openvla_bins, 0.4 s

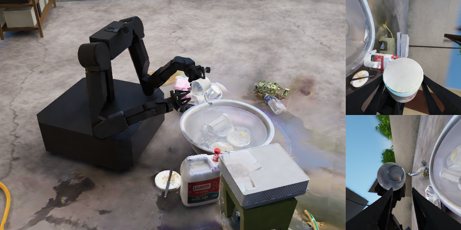R 84 -104 1778, 88 -36 31, 12 81 58, 42. L 159 -172 1802, 45 67 -59, 10 -69 -72, 75. Camera 1331, 0 -83 -56

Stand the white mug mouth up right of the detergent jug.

148 128 128 126 112 120 107 128 128 128 127 129 128 89
